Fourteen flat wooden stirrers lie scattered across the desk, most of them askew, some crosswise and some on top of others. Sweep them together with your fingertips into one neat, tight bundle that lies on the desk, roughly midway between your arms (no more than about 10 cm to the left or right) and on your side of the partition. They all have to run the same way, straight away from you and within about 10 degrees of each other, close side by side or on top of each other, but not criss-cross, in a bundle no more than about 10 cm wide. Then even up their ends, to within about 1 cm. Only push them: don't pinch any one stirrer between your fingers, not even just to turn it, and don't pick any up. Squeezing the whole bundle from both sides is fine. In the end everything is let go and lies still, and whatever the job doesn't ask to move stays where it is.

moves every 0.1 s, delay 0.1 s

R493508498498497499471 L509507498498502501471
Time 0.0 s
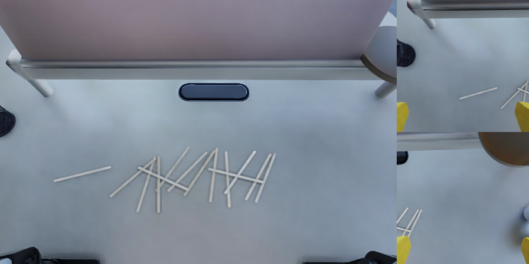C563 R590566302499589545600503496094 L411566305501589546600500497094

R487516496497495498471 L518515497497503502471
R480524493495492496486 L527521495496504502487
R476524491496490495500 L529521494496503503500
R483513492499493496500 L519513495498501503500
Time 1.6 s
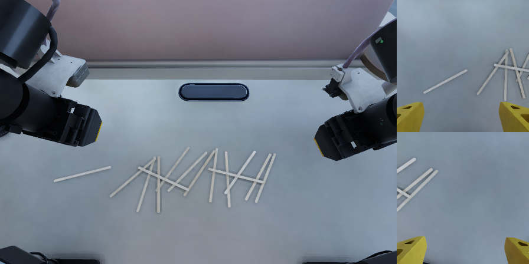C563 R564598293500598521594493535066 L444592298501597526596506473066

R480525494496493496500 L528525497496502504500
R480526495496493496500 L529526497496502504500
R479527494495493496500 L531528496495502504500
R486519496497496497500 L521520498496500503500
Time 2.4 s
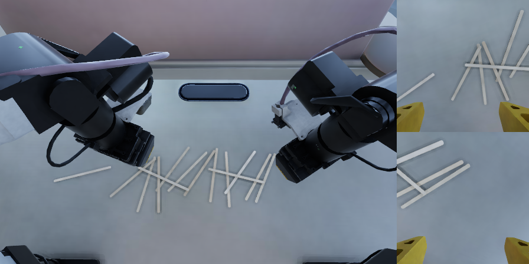C563 R550614289505599511585490552066 L463608294497599515592508462066

R481526494494491496500 L533529494494504503500
R485521495495492496500 L531523496496503502500
R487525496497495498500 L534520498496503501500
R489531497499497499500 L538519499496504500500
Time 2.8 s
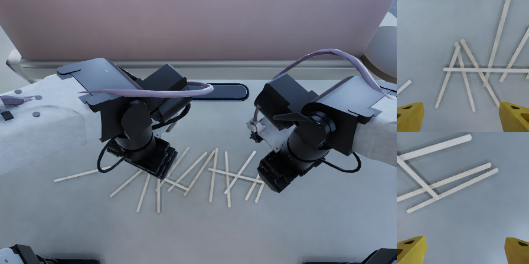C563 R544622287509600504579491561066 L471618291490599507589512455066

R493527497 L534515500497503499500
R497523496 L527517500498502498500
R498519498 L522517502499500497500
R498518499 L519518502500500497500
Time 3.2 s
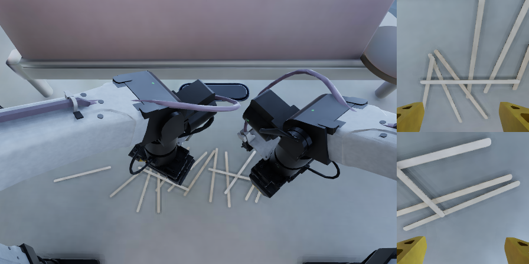C563 R542631286509600504578491562066 L478625290488599504586512451066

R499515498 L515515500
R499509499 L510514498
R499505499 L506514497
R498503500 L503515496
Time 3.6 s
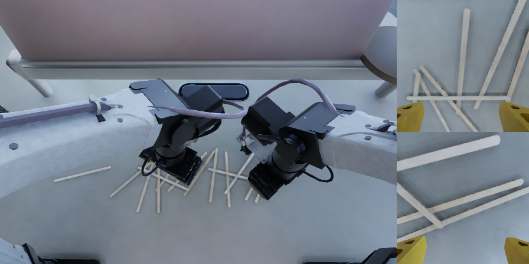C563 R543635286509600503578491562066 L482630291490599505586511450066

R498502500 L502515496
R498502500 L503514497
R498502500 L503513497
R498502500 L503513497
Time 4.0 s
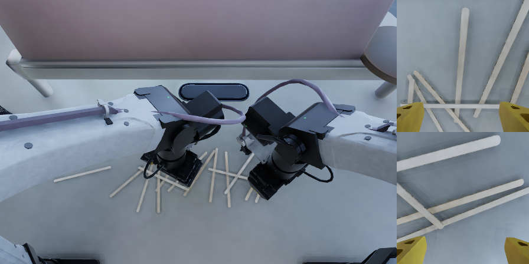C563 R543635286509600503578491562066 L482633291490599505586511450066

R498502500 L502511496
R499502500 L502508496
L503506496
L503505497
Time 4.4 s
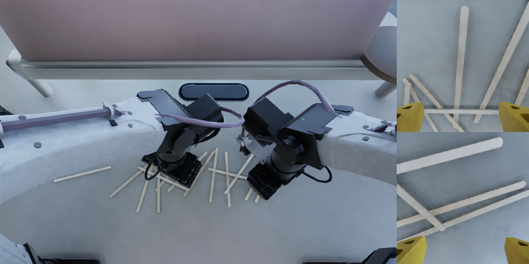C563 R542635286509600504578491562066 L482635291490599505586511450066

L503505497
L503505497
L503505497
L503505497
L502504497
L501502498
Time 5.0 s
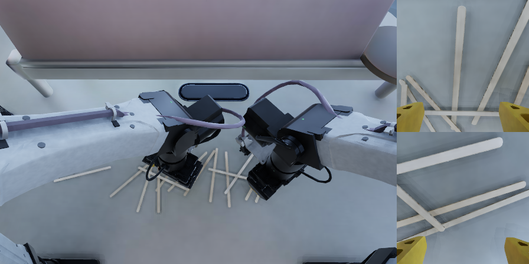C563 R542636286509600504578491562066 L482636291490599504586511451066

hold
hold
hold
L501505499
L502510497
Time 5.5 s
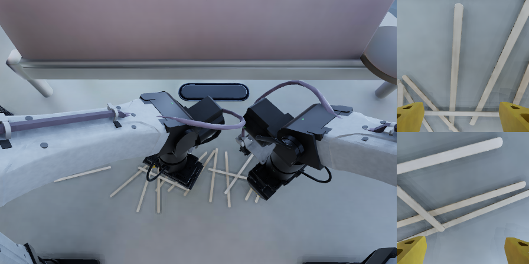C563 R542636286509600504578490562066 L483636291490599504587510451066

L500511496
L499510496
L498505494
L497502490
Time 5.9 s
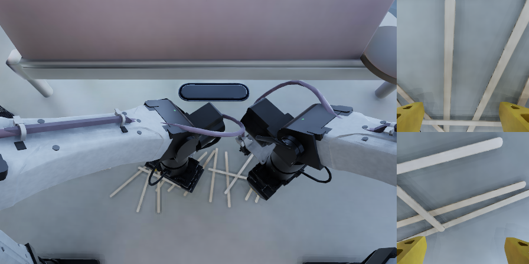C563 R542636286509600504578490562066 L483639290490599504586510451066

L495501486
L493501483
R494500499 L491501482
R489500499 L490501482
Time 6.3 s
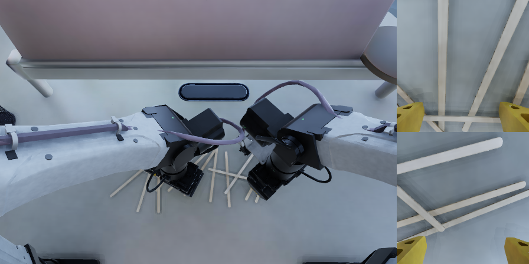C563 R542636286509599504578490562066 L483639287492600505587510451066

R484499499 L488501482
R482497502 L487501483
R479494505502502502500 L487501483
R478492507503502502500 L486501484
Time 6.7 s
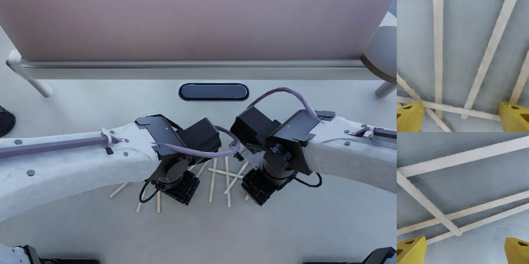C563 R539638284511599502577490564066 L481639283492600505587510451066

R478492507503502502500 L485501485
R478492506502502502500 L484501486
R484492507502502502500 L483501487
R489493507502501502500 L483501487
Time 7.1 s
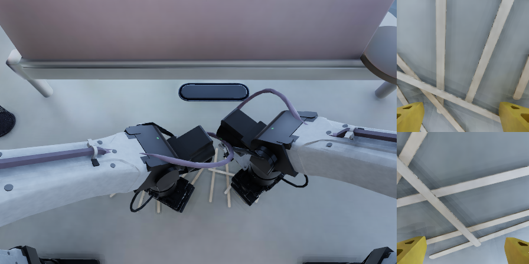C563 R533638284510599503577490563066 L477640279492600505587509452066

R493493507 L482501488
R493494507 L482501489
R493494506 L481501491
R493493506 L480501492
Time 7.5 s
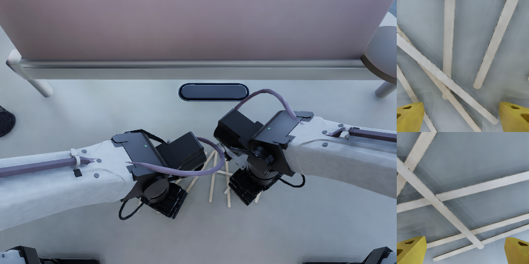C563 R533638284511599503577490563066 L474640276492600504587509452066

R494493506 L479501493
R494494507 L479501494
R494494507 L479501496
R495494506 L478501498
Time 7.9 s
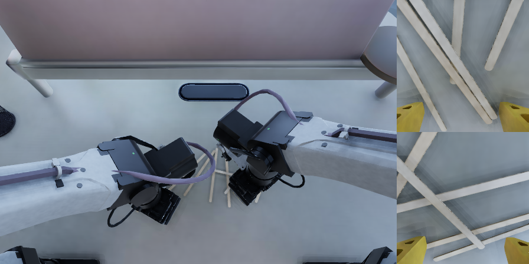C563 R532638284511599503577490563066 L470640273493600503587508451066

R495494506 L476501500
R495494506 L476501501
R495494506 L476501502500501503500
R495495506 L475501503500501503500
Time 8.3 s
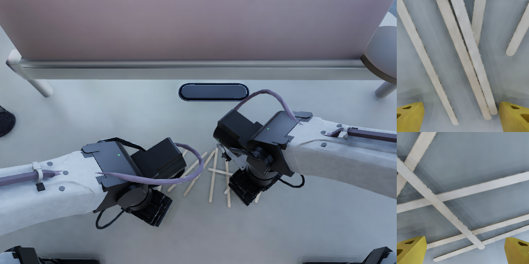C563 R532638284511599503577490563066 L466640273493600502587507451066

R495495506 L475500505501501503500
R495495506 L475500505501502503500
R495496506 L475500507501502503500
R495496506 L475500507502502504500
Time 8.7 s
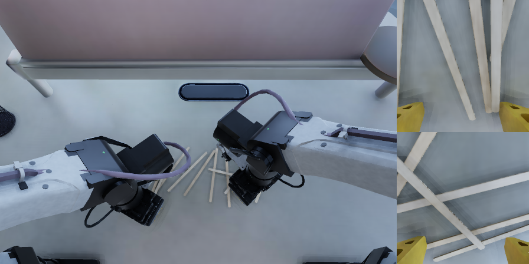C563 R532638284511599503577490563066 L461640273494600501587505452066

R495496506 L476500508502502504500
R495496506 L476499508503502504500
R495496506 L481490507503502504500
R496497505 L485480506503501504500
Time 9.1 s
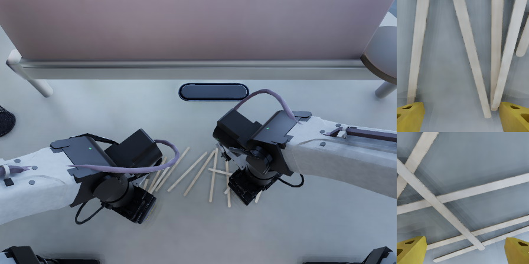C563 R532638284511599503577490563066 L457640274494600500587505451066

R496498505 L485479513504506503500
R496498505 L487480526506510499500
R496498504 L481484535506516498500
R496498505 L475486537505521499500
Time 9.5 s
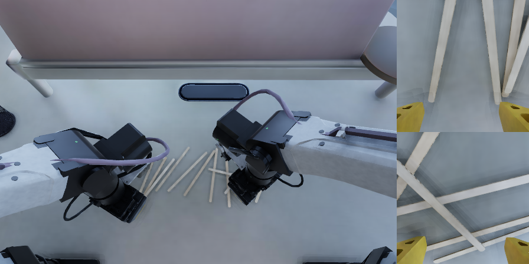C563 R532638284511599503577490563066 L451637275491600498585506448066

R496500504 L472488538505525500500
R496502504 L473488539505528500500
R497504503 L474488539506528500500
R499504502 L477490536505526500500
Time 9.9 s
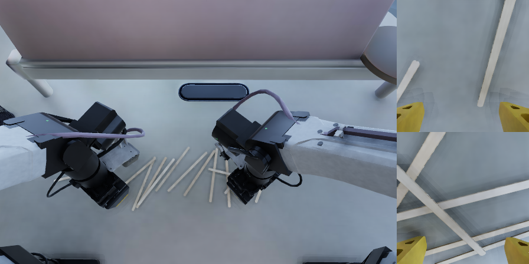C563 R531639285510599504577490563066 L442636283493600500575505434066

R500504501 L480491530504523501500
R501503500 L484496525504519501500
R501503500 L488499522504515500500
R501503500 L490499518503511501500
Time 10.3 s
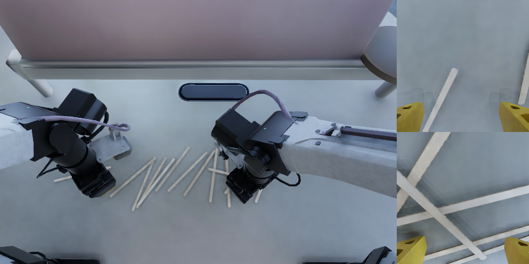C563 R531639285510599504577490563066 L437637290495600503561505421066

R501503500 L493501512502507501500
R501503500 L495501511503504501500
R501503500 L496502510503502501500
R501503500 L494502506
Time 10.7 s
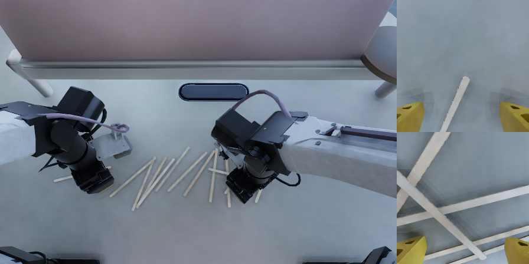C563 R531639285510599504577490563066 L436639293495600504555506417066

R501503500 L494504504
R501503500 L493506502
R501503500 L493504502
R501503500 L493503501
